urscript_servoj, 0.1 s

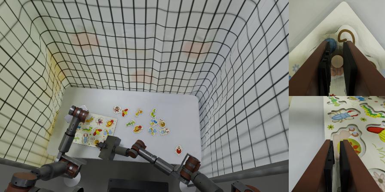R joints 133 -109 -140 -48 44 32 -26, 312 266 30, 23 83 -51, 96 -27 -1, 6. L joints -105 -91 100 -104 13 109 -58, 503 433 30, 23 19 -95, 65 -76 1, 12. Camera 49 -38 1311, 45 2 -89, 6 -100 1
servoj([2.3201, -1.9075, -2.4350, -0.8380, 0.7756, 0.5606, -0.4462]) # right
rq_move(234) # right
servoj([-1.8287, -1.5928, 1.7443, -1.8151, 0.2278, 1.9068, -1.0052]) # left
rq_move(213) # left

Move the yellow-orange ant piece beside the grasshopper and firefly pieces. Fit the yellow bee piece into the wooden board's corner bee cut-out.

rq_move(242) # right
servoj([-1.8260, -1.5899, 1.7394, -1.8130, 0.2202, 1.8979, -1.0009]) # left
rq_move(255) # left
